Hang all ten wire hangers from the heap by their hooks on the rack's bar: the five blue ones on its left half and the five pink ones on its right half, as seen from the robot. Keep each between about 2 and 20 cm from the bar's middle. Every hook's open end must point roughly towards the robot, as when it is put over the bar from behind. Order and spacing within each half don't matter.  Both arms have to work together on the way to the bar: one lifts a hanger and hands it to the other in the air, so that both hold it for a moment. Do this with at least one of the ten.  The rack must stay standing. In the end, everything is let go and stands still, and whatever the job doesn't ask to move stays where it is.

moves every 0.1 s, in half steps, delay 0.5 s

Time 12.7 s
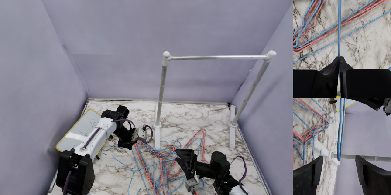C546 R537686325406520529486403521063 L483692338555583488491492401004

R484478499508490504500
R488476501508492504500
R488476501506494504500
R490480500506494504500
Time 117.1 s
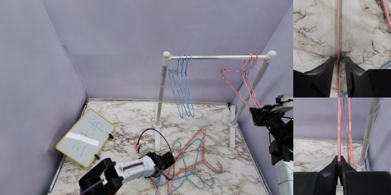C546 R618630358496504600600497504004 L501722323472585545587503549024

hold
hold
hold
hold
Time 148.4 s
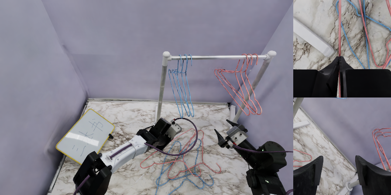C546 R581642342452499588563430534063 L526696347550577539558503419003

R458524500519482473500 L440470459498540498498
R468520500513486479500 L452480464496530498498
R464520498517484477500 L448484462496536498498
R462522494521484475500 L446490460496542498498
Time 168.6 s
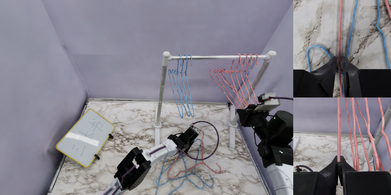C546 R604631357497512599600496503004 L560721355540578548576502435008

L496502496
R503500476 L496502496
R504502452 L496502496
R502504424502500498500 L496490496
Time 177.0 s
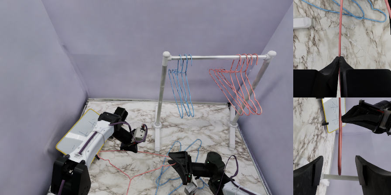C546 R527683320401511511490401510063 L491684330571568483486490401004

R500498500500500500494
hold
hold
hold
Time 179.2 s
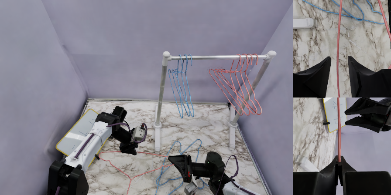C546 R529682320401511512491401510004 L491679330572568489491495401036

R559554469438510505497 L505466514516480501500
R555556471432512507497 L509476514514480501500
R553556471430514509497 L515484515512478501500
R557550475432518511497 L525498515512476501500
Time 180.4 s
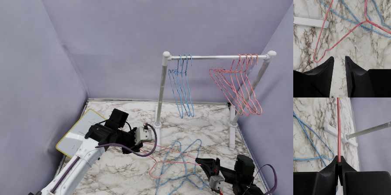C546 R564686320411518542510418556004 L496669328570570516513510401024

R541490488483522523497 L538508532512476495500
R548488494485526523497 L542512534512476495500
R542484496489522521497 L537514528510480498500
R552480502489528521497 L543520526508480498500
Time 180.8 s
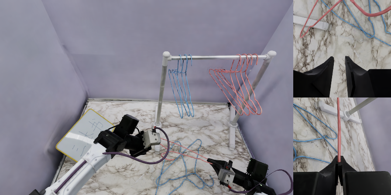C546 R579688320422522558528429564004 L503675327565572523522511403025

R556480503487530523497 L548524532506478498500
R546482504489526521497 L537524530506480498500
R555474509491530516497 L543528528504480498500
R557470515491534514497 L545528530504478498500
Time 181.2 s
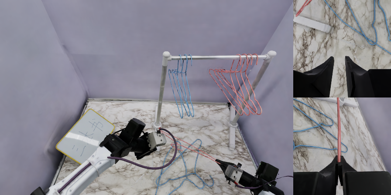C546 R589687320432523569542434563004 L507677327563572529529513405025

R569462521487544517497 L556530531504478498500
R573458527485548519497 L562534531502478498500
R562450531481550521497 L562530535504476496500
R556440535479552523497 L564522539504474494500
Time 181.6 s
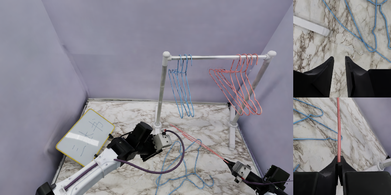C546 R596686321440522577554441559004 L512680328561572533534513407024

R536424542477550523497 L568514541506474492500
R520414545477550525497 L570508543506474492500
R514438533481540521497 L560492541510480490500
R503448530481538521497 L554488542509480488500
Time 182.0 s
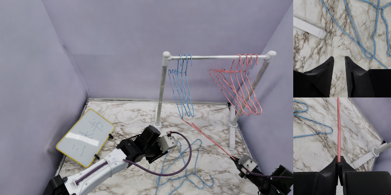C546 R605682324457525587569448550004 L518687328556576534540511409024

R493460526475536525497 L552488540509482488500
R483452531475534525497 L556492539507482488500
R474440533477530523497 L560498539506484490500
R477442531479532521497 L560500537506484490500
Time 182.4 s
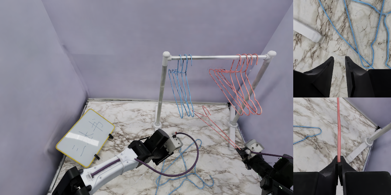C546 R606667331471529591581456539004 L524693329551578536547510412024

R473444529477530521497 L558498537506484490500
R485466519481526517497 L548492534508486490500
R487464521483526517497 L548492534508486490500
R483462525483526517497 L550494536508486490500
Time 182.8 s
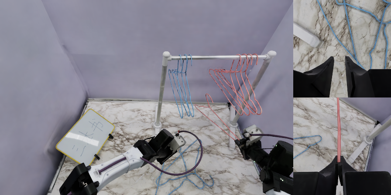C546 R602658336479534592589467532004 L528695331550578537552508415024

R474444535483526517497 L556498537506484490500
R477454529489520513497 L550496534506488492500
R483456529491520512497 L548500532506488492500
R485460531489522513497 L547500530506486492500
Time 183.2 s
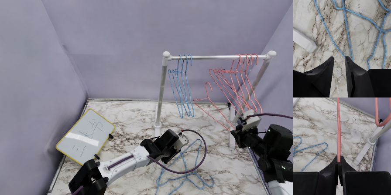C546 R596650340483539590593477527004 L532698332549579538555506417024

R478444545491524514497 L550504532504486494500
R480456539495518512497 L545504528506488494500
R490462543499518512497 L541508528504488496500
R500462548503518512497 L539512526504486496500
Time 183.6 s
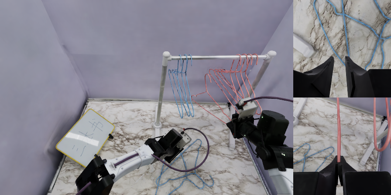C546 R590641346487543589596485522004 L536699334548579538558504419024

R497448566509518512497 L545512530502486496500
R499434568517514511497 L545522528502486498500
R501432556518512509497 L543526526500486498500
R508432544518510507497 L537526522500486500500
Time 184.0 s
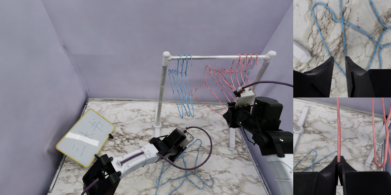C546 R586634352490545589598492516004 L540702336547580539561503421024

R513430529520508503497 L533526522500488500500
R517440519516506501497 L529522521502488500500
R517452511514504499497 L527522521502490500500
R516460509512504499497 L525520519504490500500
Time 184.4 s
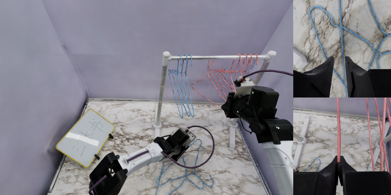C546 R585627362493541591600498509004 L545705338545580539564501423024

R516472507508504500497 L525514519504492500500
R516478505508502500497 L521512517506494500500
R518478501508502500497 L521510517506494500500
R520480497508502500497 L519510517506494500500
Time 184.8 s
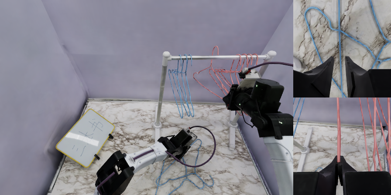C546 R585618364494533594600499507004 L547710338542582537567499425024

R518478493510500500497 L519514519506494500500
R514476491510498500497 L519514517506494500500
R510476492510498498497 L517508517506494500500
R506476494512498497497 L517502517508494498500
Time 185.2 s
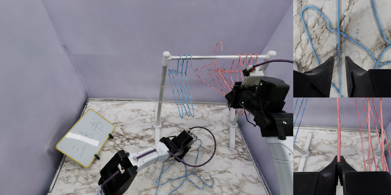C546 R587616364495531595600499505004 L548712339541583537567499426024

R504478496510498498497 L519498517508494498500
R504478496510500498497 L519498517508496498500
R504476498510500498497 L519498517508496498500
R504478498510500498497 L517498515506496498500
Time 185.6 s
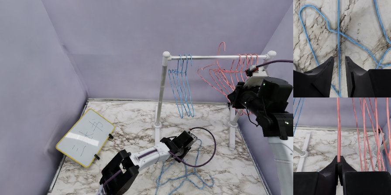C546 R589615364496531595600500505004 L548714339540584536568499426024

R504482498508500498497 L511500512506496498500
R504490500 L506498510
L504496506
R500506504 L504496504
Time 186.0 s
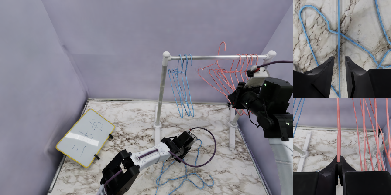C546 R589615364495531595600500505004 L549714339540584537568500427024

R500508504
R500508504
R500508504
R500510504
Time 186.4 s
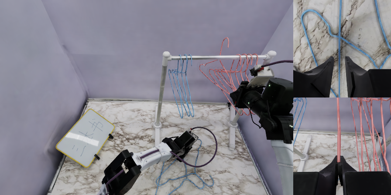C546 R590612363496526597600499505004 L550714341539583540570502428024

R500508504
R500508504
R500508504
R500508504
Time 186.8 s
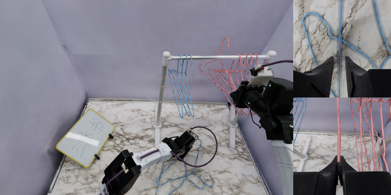C546 R590612363496526597600498505004 L550714341540582540570502428024

R500508502
R500504500
hold
hold
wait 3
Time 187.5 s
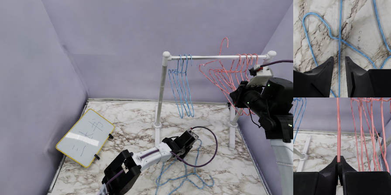C546 R590612364496527596600498505004 L550714341540582541570502428024

hold
hold
hold
hold
R510496492 L498512498498500502500
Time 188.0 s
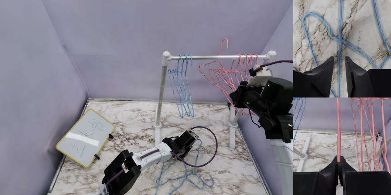C546 R590613363496527596600498505004 L550714341540582541570502428024

R519496481500502498497 L498520498496500504500
R529496475 L500528498496500504500
R530492467500504496497 L500536500496500506500
R528484463504502494497 L498542500494500506500
R526478459508502494497 L500546500494500508500
R514480465510500496497 L500540500496500506500
R505490472512500495497 L502532502
R495512482514498497497 L504522502
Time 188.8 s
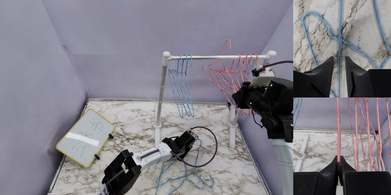C546 R594614363498529596600498503004 L550715341539583540570502428024

R495526488516498497497 L504520502498500502500
R496532492522498497497 L504520504
R498526496528498497497 L504520502
R498518500530498499497 L504518504
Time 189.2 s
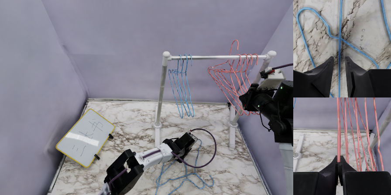C546 R598612358501528596600497500004 L549720341537585538570502428024

R500512504528500499497 L504512504
R498504508526500499497 L504510504
R498502508522500499497 L506508504
R498496504518500499497 L506502504
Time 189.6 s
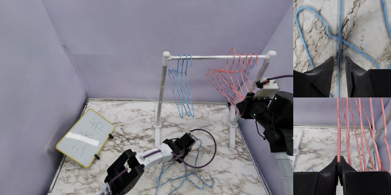C546 R598623356500527596600497501004 L549721340536585538570502428024

R496498502514500501497 L508494506
R496500500510500502497 L506488506
R496504498510498502497 L504492504
R496506498508500502497 L502496502
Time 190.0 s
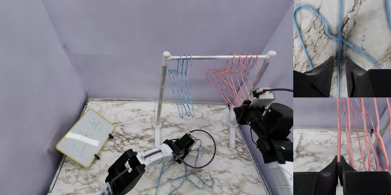C546 R598629357500519598600496501004 L549723340535586537570503428024

R496510496506498502497
R496510496
R496510496
R496508494
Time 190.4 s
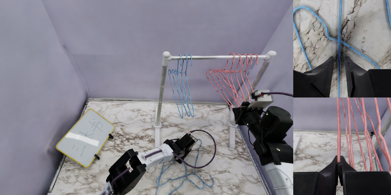C546 R598630358500516599600495500004 L550723341536585538570503428024

R496506494
R496506494
R496506492
R496506492
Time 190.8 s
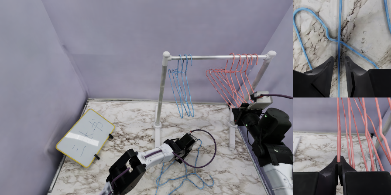C546 R598631358500514599600495501004 L550722341536585538570503428024

R496504494
R498502496
hold
hold
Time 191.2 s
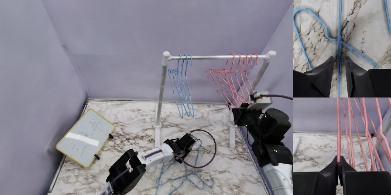C546 R598631358500514599600495501004 L550722341536585538570503428024

hold
hold
R500500500500502500515 L498500500500500500476
R500500500500502500515 L498500500500500500476
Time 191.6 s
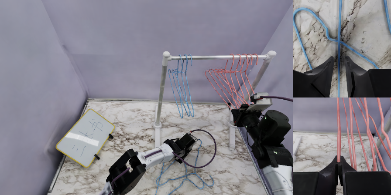C546 R598632357499514599600496501004 L550722341536585538570502428024

R500500500500502500514 L498500498500500500486
hold
hold
hold
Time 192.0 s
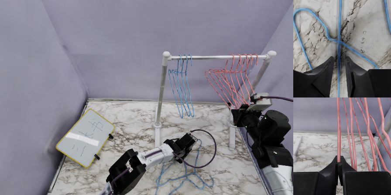C546 R597632357499514599600496501004 L550722341536585538570502428015

hold
R503502476
R504502452
R503504426 L498490500
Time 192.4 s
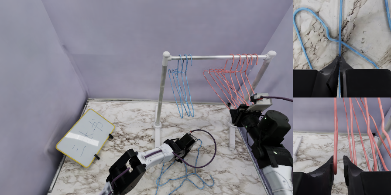C546 R597632357499514599600496501018 L550722341536585538570502428003

R502506410500498498500 L498478500
R502516420 L498472498
R483542439498486490500 L492444498500502500498
R462564460501474478500 L486416499500504500498
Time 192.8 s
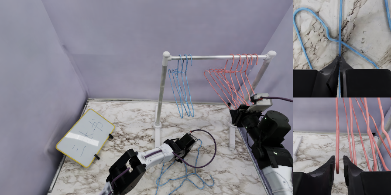C546 R597633355499513599600496501018 L550722341536585538570502428003

R453576478501468472540 L472394497498510496498
R454556492509466470540 L462374496500516492498
R456526500515468469534 L454370500502518490498
R454518504519468469507 L434386503501524488498
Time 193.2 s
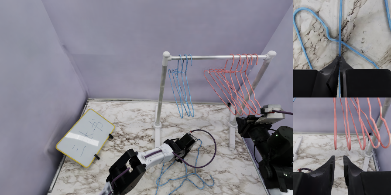C546 R598629342501507600600495499018 L550722341536586538570503428003

R452518504519468469500 L418416494498530490498
R452518504519468469500 L407448484494534494498
R452520506518468467500 L407458482494538494498
R452522506518468467500 L411458482496540490498
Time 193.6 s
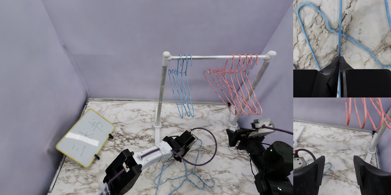C546 R593642337490508599598485511059 L547710340539586534567500425003

R454522506517470469500 L417458480496542490498
R454524504519470469500 L417450478497544488498
R452522504518470467500 L419446476497546488498
R454522502519470469500 L427452471495546488498
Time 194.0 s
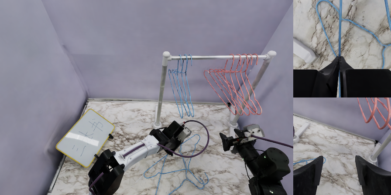C546 R587647337478503598593472522063 L535700340546584529559495419003

R450526500520468465500 L422458466495552488498
R448532500522466463500 L418464462496558490498
R458528500517472469500 L438474461496548492498
R454530498518470467500 L436478459496550492498
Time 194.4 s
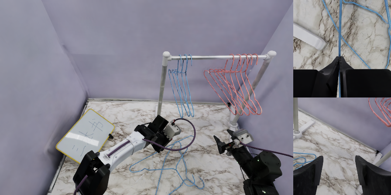C546 R582652338466500594586459531063 L522694340554582520546492411003

R452530496520470465500 L438476457498556490498
R444542493524466461500 L432476457499558488498
R441550491524464457500 L428472461501558486498
R443548485526466455500 L442472465501554486498
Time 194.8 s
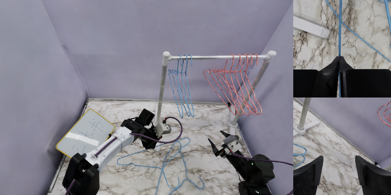C546 R576657337454499589574445538063 L509690340559580508528489405003

R445542481530466455500 L454472462501550486498
R445540475532468454500 L476478467499536488498
R449542472532468454500 L491486470496524490498
R450542468532470454500 L499488474492516492498
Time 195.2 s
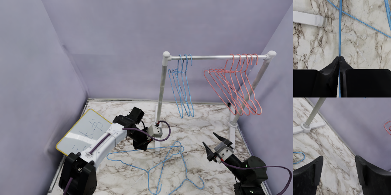C546 R570663336442499582560431541063 L499691337560580495508488401003

R452542464532472454500 L503488478492510492498
R452540460534472454500 L503488482492506492498
R452540458534472454500 L503490486492504494498
R450546460530470457500 L502494490494502496498
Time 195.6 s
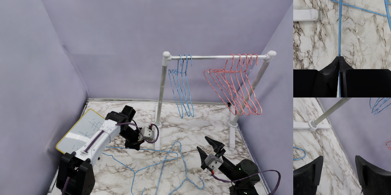C546 R563669333431501572538416538063 L493688335561579488490493401003

R448554460526468459500 L500498496
R438554465518460465500
R432552469515454471500
R423542480507448482500
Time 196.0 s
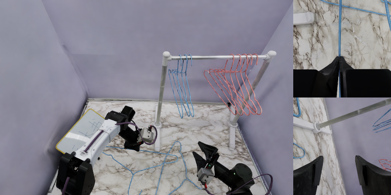C546 R557673328423504564516405525063 L493687333562577484486492401003

R421530488504446490500
R436504491506456498500
R442478495510460504500
R448464494514466507500
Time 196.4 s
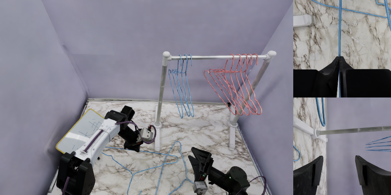C546 R549677323415509552497401512063 L493687332563576483485490402003

R450476496508468506500
R456486496504472504500
R468488496504478502500
R472488497504482502500
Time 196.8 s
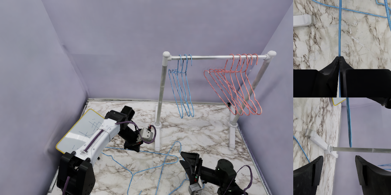C546 R541685322407515535490402516063 L493687332563576482485490402003

R474492497502484502500
R472496497500484502500
R470496499500482500500
R472496501500484500500
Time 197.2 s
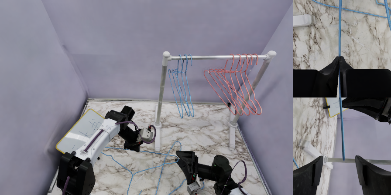C546 R535684323404512525490401512063 L493687332563576482485490402003

R478494501500486500500
R484498499498488500500
R488500497498490500500
R488498499498492500500
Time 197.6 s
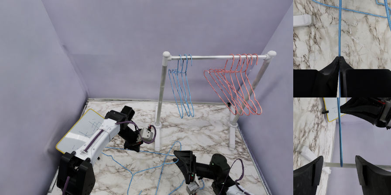C546 R533683323403512521491401511063 L493687332563576482485490402003

R490500498498492500500
R490500498498492500500
R492502498498494500500
R494502498
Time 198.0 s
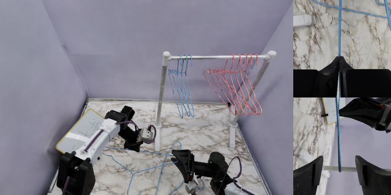C546 R531683323402511518491401510063 L493687332563576483485490402003

R496502496
hold
hold
hold
